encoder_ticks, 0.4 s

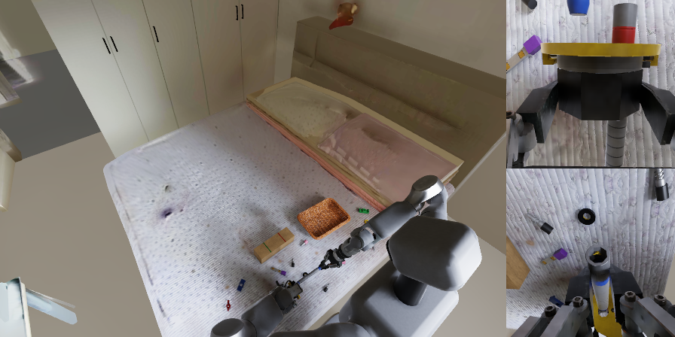R joints 24 27 -98 130 -138 35 1, 298 -95 162, 23 40 -89, -97 7 -22, 18. L joints -27 -36 107 -120 -34 21 4, 304 107 112, 17 -43 -89, -97 7 -22, 64. Camera 41 520 1495, 56 -40 -73, -58 -81 0
2324,2353,935,3527,476,2447,2058,18,1739,1638,3269,681,1658,2286,2096,64

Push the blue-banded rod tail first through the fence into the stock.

2337,2385,921,3523,505,2449,2029,0,1737,1636,3271,681,1656,2284,2094,45
